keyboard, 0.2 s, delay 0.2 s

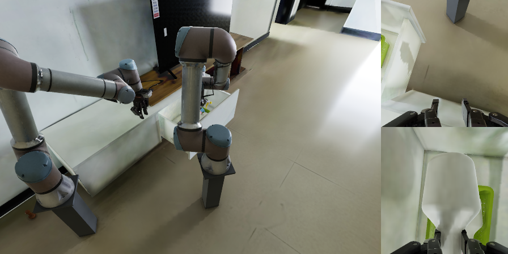R 57 921 1158, 1 100 1, -82 1 57, 29. L -269 773 899, 10 99 -5, -41 -1 -91, 36. Camera 1314, 0 69 72, 100 0 0

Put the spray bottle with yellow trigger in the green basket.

R> d1 f1 x29 L> x1
